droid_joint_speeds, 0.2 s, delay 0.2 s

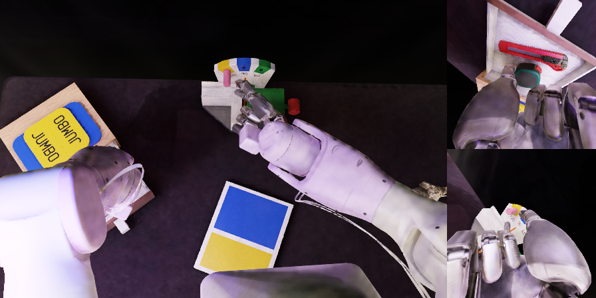R joints 74 -20 -3 65 46 -38 4, 627 22 129, 72 69 0, 0 0 100, 33, tips -57 -73 198, -51 -112 197, -28 -77 100, -9 -79 93, 10 -87 83. L joints 115 -10 -87 87 51 -35 -34, 424 352 40, 3 -11 -99, -29 95 -11, 74, tips -61 55 199, -60 141 200, -23 75 103, -3 77 97, 16 85 87. Camera 172 64 1050, 33 -1 -95, -2 -100 0

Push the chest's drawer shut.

[0.00, 0.00, 0.00, 0.00, 0.00, 0.00, 0.00, 0.62, 0.000, 0.000, 0.000, 0.000, 0.000, 0.000, 0.000, 0.000, 0.000, 0.000, 0.000, 0.000, 0.000, 0.000, 0.000, 0.64, 0.10, -0.01, 0.73, 0.46, -0.23, 0.17, 0.33, 0.009, 0.019, 0.001, 0.006, -0.013, 0.001, 0.000, 0.000, 0.000, 0.000, 0.000, 0.000, 0.000, 0.000, 0.000]
